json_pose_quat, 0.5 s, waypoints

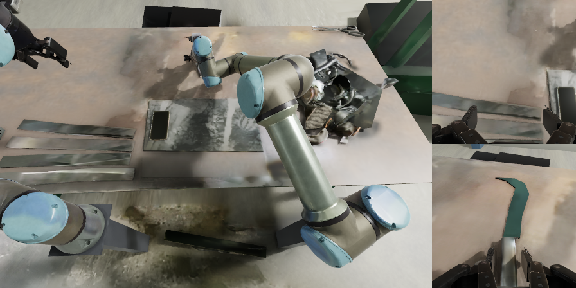R 834 69 20, 69 14 -71, 20 -98 0, 39. L 410 468 328, 31 1 -95, 1 -100 0, 87. Camera -114 0 749, 50 -2 -87, -3 -100 1
{"right": {"position": [0.834, 0.069, 0.020], "rotation": [0.039, -0.920, -0.091, -0.380], "gripper": 0.039}, "left": {"position": [0.410, 0.468, 0.328], "rotation": [0.003, -0.988, -0.003, -0.157], "gripper": 0.087}}

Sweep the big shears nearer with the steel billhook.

{"right": {"position": [0.834, 0.069, 0.011], "rotation": [0.038, -0.920, -0.091, -0.380], "gripper": 0.040}, "left": {"rotation": [0.004, -0.988, -0.003, -0.157]}}
